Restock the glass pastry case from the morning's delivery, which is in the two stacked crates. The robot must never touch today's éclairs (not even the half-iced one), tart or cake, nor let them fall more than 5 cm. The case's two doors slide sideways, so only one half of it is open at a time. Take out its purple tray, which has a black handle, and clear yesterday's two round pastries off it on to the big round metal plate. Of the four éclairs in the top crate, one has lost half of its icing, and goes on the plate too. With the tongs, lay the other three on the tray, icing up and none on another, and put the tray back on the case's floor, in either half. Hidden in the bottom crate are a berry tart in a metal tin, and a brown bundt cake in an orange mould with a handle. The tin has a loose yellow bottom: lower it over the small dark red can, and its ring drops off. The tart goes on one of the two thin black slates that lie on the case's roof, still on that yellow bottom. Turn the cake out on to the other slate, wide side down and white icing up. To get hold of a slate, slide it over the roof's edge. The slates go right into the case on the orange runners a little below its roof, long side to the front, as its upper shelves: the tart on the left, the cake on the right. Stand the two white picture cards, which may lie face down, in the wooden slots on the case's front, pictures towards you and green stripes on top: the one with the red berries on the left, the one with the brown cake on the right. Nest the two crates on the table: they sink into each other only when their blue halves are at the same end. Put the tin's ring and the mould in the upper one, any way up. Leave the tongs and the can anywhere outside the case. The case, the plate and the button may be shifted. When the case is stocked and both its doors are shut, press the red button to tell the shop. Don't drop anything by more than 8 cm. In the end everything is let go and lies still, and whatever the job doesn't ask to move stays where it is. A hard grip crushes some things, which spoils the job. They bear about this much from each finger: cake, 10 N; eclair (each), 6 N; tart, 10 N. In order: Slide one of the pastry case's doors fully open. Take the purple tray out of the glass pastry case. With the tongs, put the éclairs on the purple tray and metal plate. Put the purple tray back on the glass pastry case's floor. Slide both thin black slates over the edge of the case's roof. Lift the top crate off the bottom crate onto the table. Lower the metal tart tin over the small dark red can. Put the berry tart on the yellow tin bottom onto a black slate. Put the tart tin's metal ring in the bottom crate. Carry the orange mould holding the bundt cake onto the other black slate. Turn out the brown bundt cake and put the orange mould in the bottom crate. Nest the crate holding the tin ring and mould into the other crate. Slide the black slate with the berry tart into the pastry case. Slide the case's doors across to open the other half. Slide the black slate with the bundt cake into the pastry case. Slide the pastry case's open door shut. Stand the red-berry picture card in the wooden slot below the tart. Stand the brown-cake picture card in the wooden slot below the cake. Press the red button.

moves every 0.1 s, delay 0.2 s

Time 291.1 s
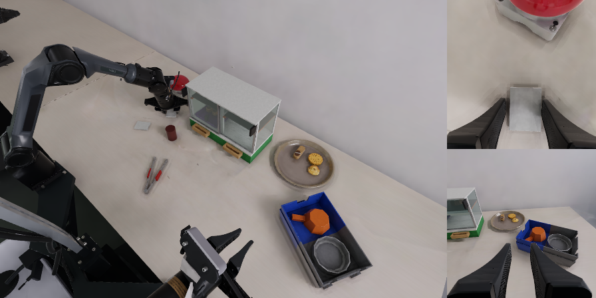C551 R508622290570526567569502427024 L444678437501593536600500497041

L500500500500500500490
L500500500500500500495
L500500500500500500495
L500500500500500500495
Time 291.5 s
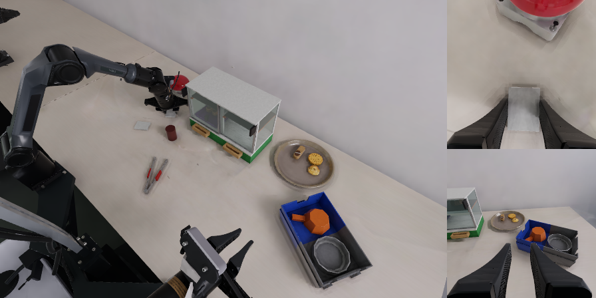C551 R508622290570526567569502427024 L444678437501593536600500497039

L500500500500500500505
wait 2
R503485506500498493540 L497486497
R506471512499496485540 L494472495498500500500
R505463516500493481538 L483471487494498498500
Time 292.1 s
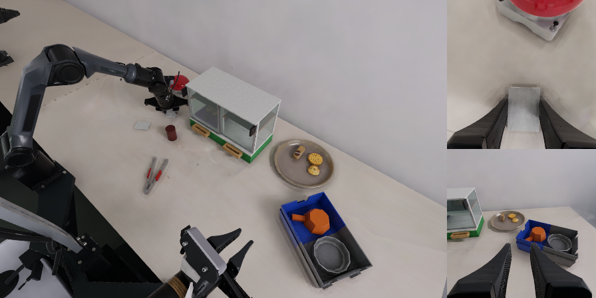C551 R508621291570525567569500428047 L444677437501593536600500497039

R502461518501492479519 L474474479491497497500
R499465517501492481507 L467482474489496497500
R496467518501491482500 L473482469488496495500
R493468519501490483500 L483479465487496493500
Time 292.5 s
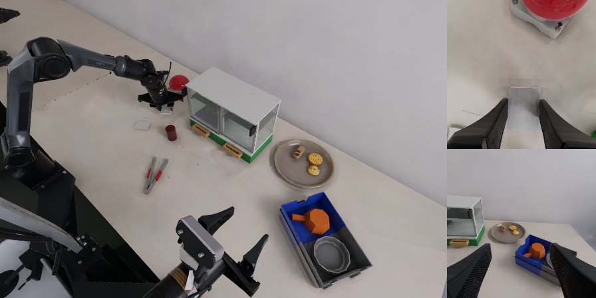C551 R509612295568513572573488433074 L437670431503595530600497499039

R492470518501491484500 L490477465488496492500
R490472519501490485500 L500475464488496490500
R487474519501490486500 L506473464488497490500
R485475520501489486500 L510471463488497489500
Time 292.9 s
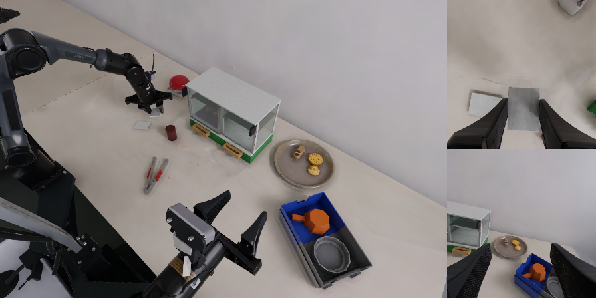C551 R507604301562503579577476440074 L433664421510598518599489505039

R483477520501488486500 L512470462489499489500
R481479520501488487500 L513469461489500488500
R480480520501487487500 L514469460488501488500
R478482519501487488500 L514468460488501488500
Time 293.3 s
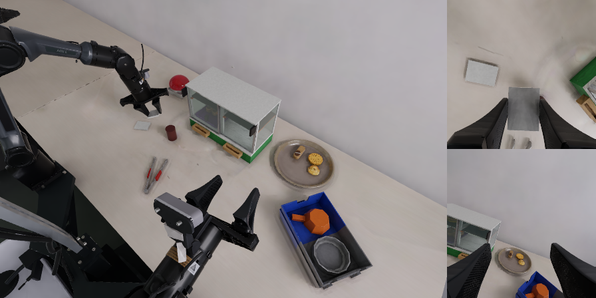C551 R502599307551496586580466451074 L436655410521597507597478511039

R477483518501486488500 L513468460488502488500
R476484517501486489500 L512468460489502488500
R475486516501485489500 L511467460489503488500
R474488516501485491500 L511466460489503488500
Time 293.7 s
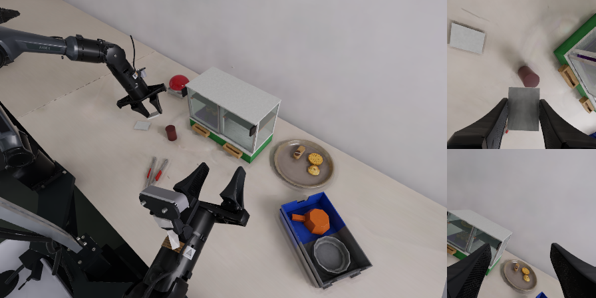C551 R495595313537491592581455463074 L441646399534594496593467515039

R473489515501484492500 L511465460489504487500
R472491514501484493500 L510466460489504487500
R471492513500483493500 L509466459490505487500
R471494512500484493500 L508466459490505487500
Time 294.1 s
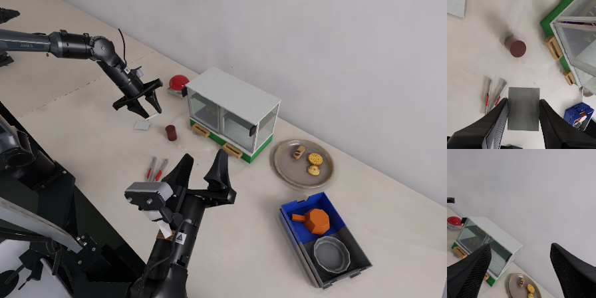C551 R486593319518488598581446479074 L445635387548586484587455519039

R470495510500484494500 L506468457490505488500
R471497508500485495500 L505469455490505488500
R470497508500484495500 L505470454490505488500
R469499506499484495500 L503471454490506488500
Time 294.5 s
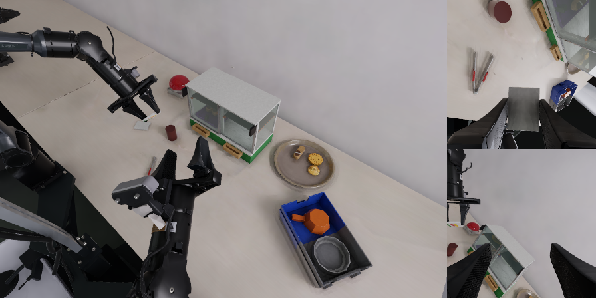C551 R478592322503489599580440491074 L447627376557579476582447521039

R469500505499484496500 L502471455489506488500
R469501504499484496500 L500471455489505489500
R470502502498484496500 L498470455489505489500
R470502501498484497500 L496469455489505489500
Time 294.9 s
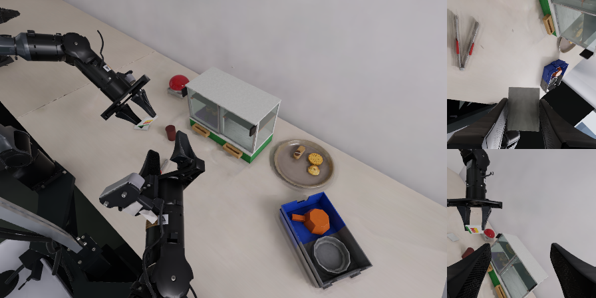C551 R468593324485491598576436506074 L448619363564569466577441524039

R472502500498485497500 L495470458489505489500
R473503498498485498500 L494471460489505489500
R476503497498486498500 L493473463490505489500
R479503497499488499500 L493475468491504491500
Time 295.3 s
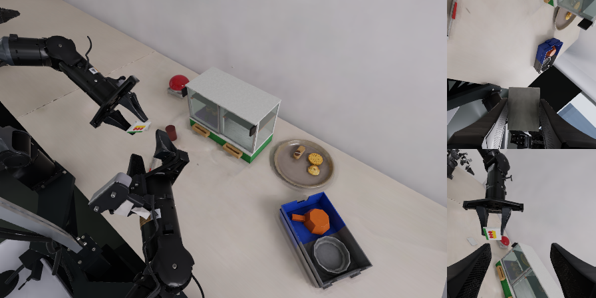C551 R459595324468495595571433520074 L446612351569558457571436529039

R482502497499490499500 L494478473493504492500
R486501497499492499500 L494480478494503493500
R488501498499493499500 L495483481495503494500
R490500498499494500500 L495485484495503494500
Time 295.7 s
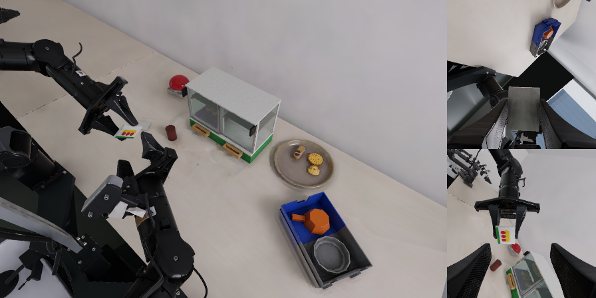C551 R453597323457498590566432530074 L444606342572549450568434533039

R493499499499496501500 L497487488497503495500
R494499499499496501500 L497488489497502495500
R494499499499496501500 L497488489497502496500
R493499498500496500500 L496488489497502496500
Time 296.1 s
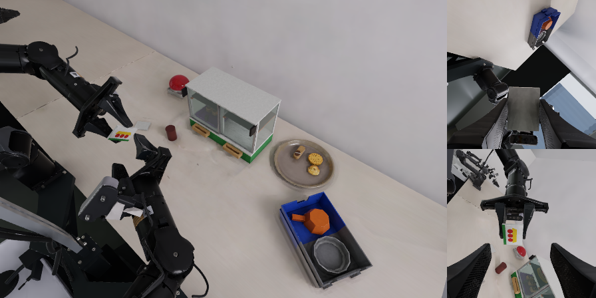C551 R451597322453500588564431534074 L443604339572545447566433535039

R493499498500496500500 L496488489497502496500
R494499499500496500500 L496489490497502496500
R496498499 L497490492498502496500
R498497500 L499491494499502497500
